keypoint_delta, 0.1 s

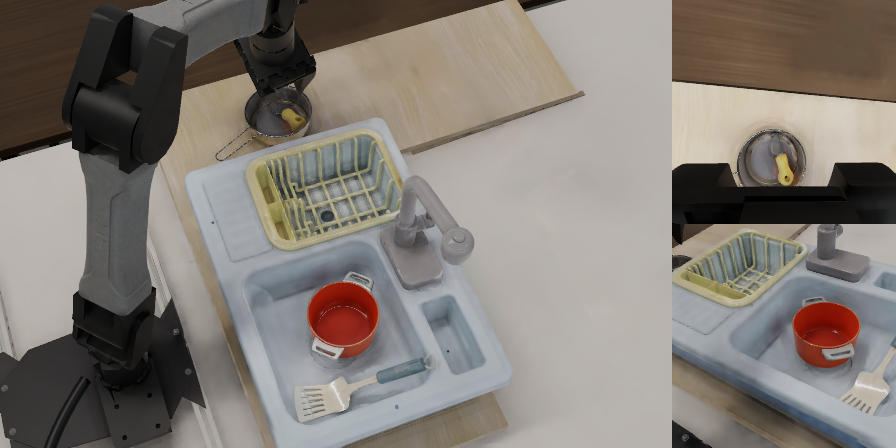R -71 959 799, -5 92 39, 90 -13 41, 32. Camera 1041, 0 85 52, 100 0 0

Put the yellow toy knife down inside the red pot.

R518501502486500490483497512
